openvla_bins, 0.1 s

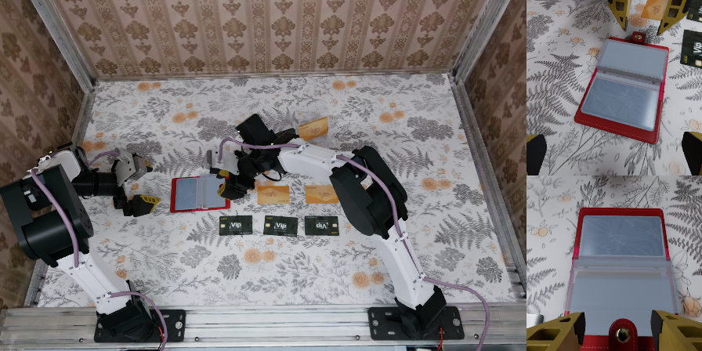R -105 19 1028, -72 40 57, -8 -86 51, 45. L -280 23 996, 80 3 60, 34 80 -49, 93. Camera 947, -3 -50 -86

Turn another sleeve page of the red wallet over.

128 130 130 128 128 128 125 128 128 128 128 128 128 255
